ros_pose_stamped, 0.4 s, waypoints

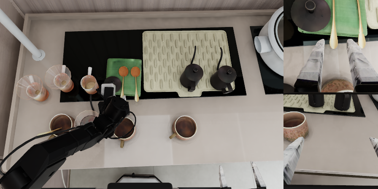R 130 -322 136, 98 7 -17, 7 -100 4, 101. L 380 76 84, 73 -13 -67, -4 -99 15, 33. Camera 154 -1 853, 30 -1 -95, 0 -100 1
right_pose: {position: {x: 0.1298, y: -0.3217, z: 0.1357}, orientation: {x: -0.765, y: -0.040, z: -0.642, w: 0.010}}
right_gripper: {position: 0.1010}
left_pose: {position: {x: 0.3799, y: 0.0759, z: 0.0844}, orientation: {x: 0.915, y: 0.011, z: 0.397, w: 0.078}}
left_gripper: {position: 0.0333}

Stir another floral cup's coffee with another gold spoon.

right_pose: {position: {x: 0.1298, y: -0.3217, z: 0.1356}, orientation: {x: -0.765, y: -0.040, z: -0.642, w: 0.010}}
left_pose: {position: {x: 0.3870, y: 0.0684, z: 0.0477}, orientation: {x: 0.913, y: 0.015, z: 0.399, w: 0.084}}
left_gripper: {position: 0.0344}
